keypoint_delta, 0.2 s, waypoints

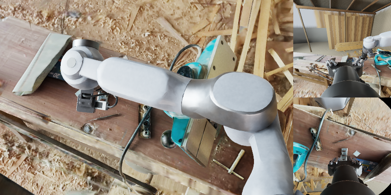R -129 923 480, 1 95 30, -100 -1 6, 30. L -383 683 263, 16 25 95, 99 0 -17, 90. Camera 941, 0 90 44, 100 0 0

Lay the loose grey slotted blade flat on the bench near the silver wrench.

R507483502471498506530499502
